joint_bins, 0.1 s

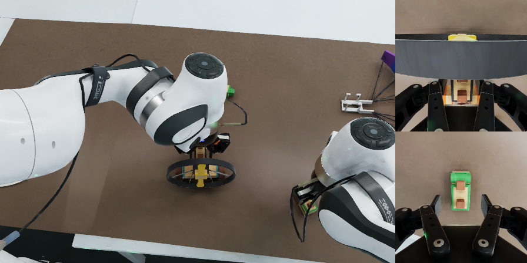R joints 30 -35 -2 -167 -4 133 7, 275 -256 65, 0 0 -100, 44 -90 0, 60. L joints -25 -3 -28 -128 -2 125 126, 347 41 103, -3 2 -100, -13 99 2, 49. Camera -7 8 859, 49 6 -87, 10 -99 -1

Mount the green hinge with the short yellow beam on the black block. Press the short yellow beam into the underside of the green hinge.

128 128 128 128 128 128 128 176 128 124 128 135 126 118 129 141
